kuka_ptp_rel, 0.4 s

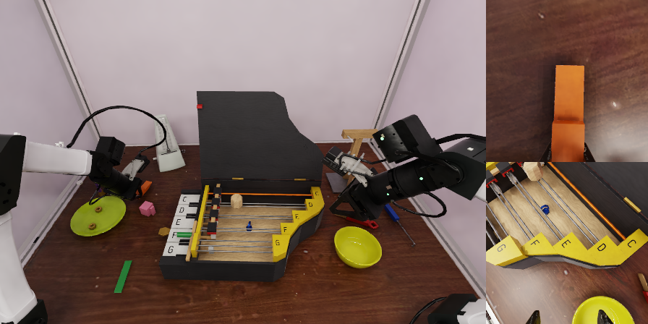R joints 30 61 59 -51 -15 -13, 221 -222 204, 36 51 -78, 76 -64 -7, 44. L joints -7 109 67 -20 5 10, 438 336 27, 45 -14 -88, -30 -95 0, 21. Camera -163 -8 630, 78 -1 -62, -2 -100 -1

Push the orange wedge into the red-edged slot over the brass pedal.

R: PTP_REL {A1 -9.24, A2 4.23, A3 5.26, A4 -8.59, A5 -0.06, A6 -2.34}
R: GRIP(48.8)
L: PTP_REL {A1 0.82, A2 -3.88, A3 -1.78, A4 -3.47, A5 5.21, A6 10.18}
L: GRIP(0.0)
